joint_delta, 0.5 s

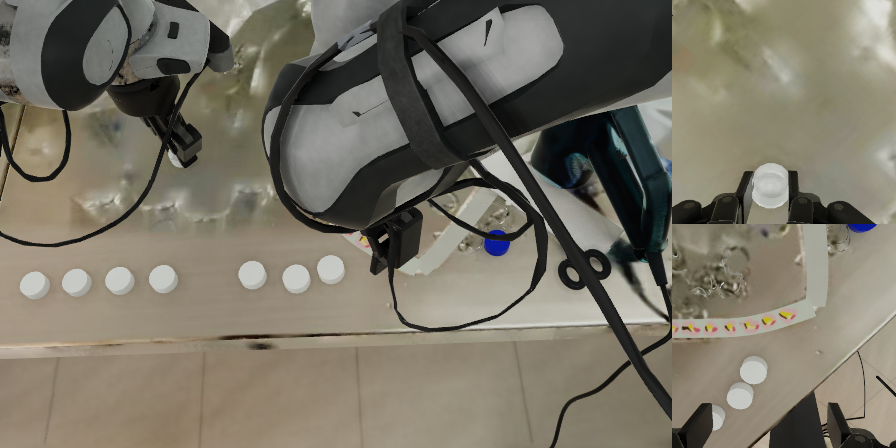R joints 65 9 -12 -135 24 145 84, 287 45 96, -14 15 -98, -77 -64 1, 85. L joints -14 17 0 -139 1 156 33, 471 258 16, 0 0 -100, -76 -65 0, 29. Camera -17 8 700, 47 7 -88, -3 -99 -10

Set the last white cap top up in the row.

R394527533562805373199502 L544448469482390471613471
